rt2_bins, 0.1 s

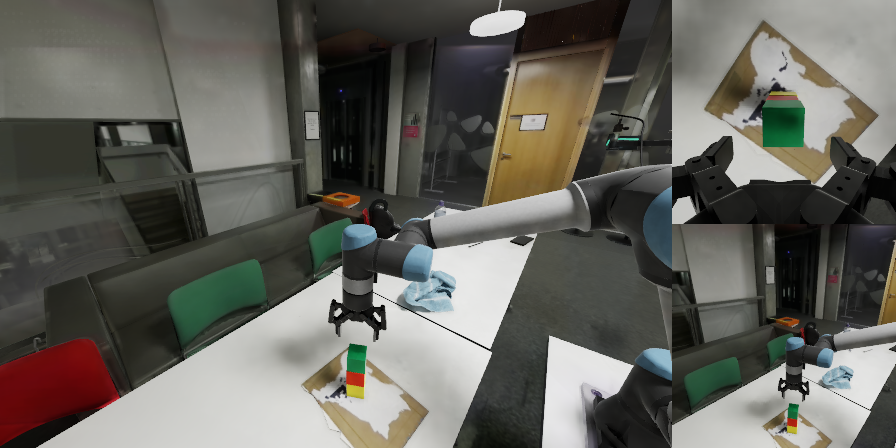R 581 289 208, 0 0 -100, -87 -49 0, 85. Camera 289 706 720, 61 -71 -36, -76 -65 -2

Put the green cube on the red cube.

1 128 128 128 128 128 128 0
